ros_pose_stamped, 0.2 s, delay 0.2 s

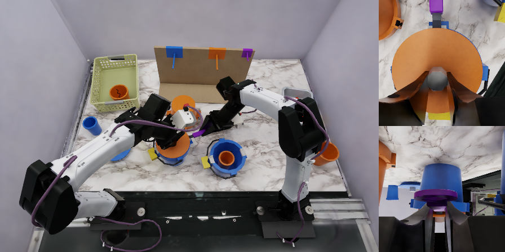R 290 -24 96, -22 49 -84, -91 -41 0, 18. L 235 99 136, 25 -54 -80, -91 -41 0, 26. Camera -109 44 852, 49 -1 -87, -1 -100 0
right_pose: {position: {x: 0.2899, y: -0.0243, z: 0.0962}, orientation: {x: -0.806, y: 0.520, z: 0.236, w: 0.153}}
right_gripper: {position: 0.0177}
left_pose: {position: {x: 0.2345, y: 0.0993, z: 0.1362}, orientation: {x: 0.797, y: -0.515, z: 0.266, w: 0.169}}
left_gripper: {position: 0.0258}

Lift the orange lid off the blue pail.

right_pose: {position: {x: 0.2897, y: -0.0282, z: 0.0945}, orientation: {x: -0.805, y: 0.528, z: 0.230, w: 0.143}}
right_gripper: {position: 0.0000}
left_pose: {position: {x: 0.2343, y: 0.0984, z: 0.1534}, orientation: {x: 0.797, y: -0.513, z: 0.268, w: 0.172}}
left_gripper: {position: 0.0000}
